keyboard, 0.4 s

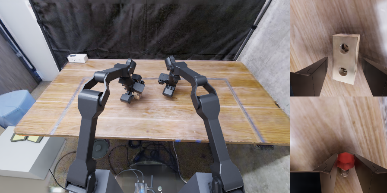R 170 607 676, 6 91 42, 39 -41 83, 19. L -70 602 609, 19 94 28, -36 33 -87, 48. Camera 626, 0 72 70, 100 0 0

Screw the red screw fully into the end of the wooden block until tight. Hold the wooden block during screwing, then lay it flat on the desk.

R> x19 L> f4 w1 k7 j2 x41
